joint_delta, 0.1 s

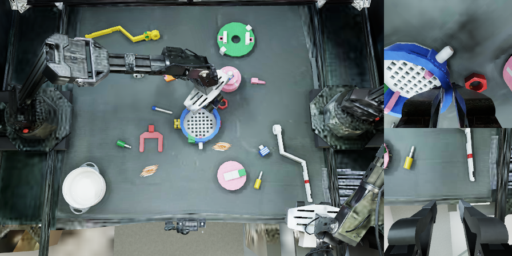R joints 61 4 18 -6 76 -23, -269 -295 130, 18 0 -98, -7 -100 -1, 31. L joints 9 39 -14 -14 59 -122, 31 -67 29, -19 -15 -97, 72 -69 -4, 7. Camera -264 -1 990, 24 0 -97, -1 -100 0

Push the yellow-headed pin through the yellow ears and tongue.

R456565450488538515501 L500500500500500500493
